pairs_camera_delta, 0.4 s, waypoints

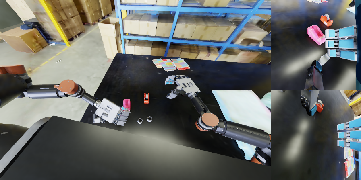R 259 14 661, -15 54 83, -40 73 -55, 99, tips -100 -46 146, -136 -163 144, -109 -182 141, -80 -198 138. L -134 190 627, 9 15 98, 100 -2 -9, 28, tips -100 65 136, -98 114 135, -64 117 125, -36 127 116. Base. Head 12 52. Camera 650, -1 -62 -78

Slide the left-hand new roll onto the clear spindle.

R: position x=+0 y=+0 z=+0 grip=+2 thumb thumb_x=+0 thumb_y=+0 thumb_z=+0 index index_x=+0 index_y=+0 index_z=+0 middle middle_x=+0 middle_y=+1 middle_z=+0 ring ring_x=+0 ring_y=+0 ring_z=+0 | L: position x=-7 y=+11 z=+10 rotation rx=+0.0 ry=-0.5 rz=-0.4 grip=+15 thumb thumb_x=+0 thumb_y=-1 thumb_z=+0 index index_x=+0 index_y=+0 index_z=+0 middle middle_x=-5 middle_y=+10 middle_z=+6 ring ring_x=-5 ring_y=+9 ring_z=+7 | base forward=+0 left=+0 turn_left=+0.1 | head pan=+0.1 tilt=-0.1
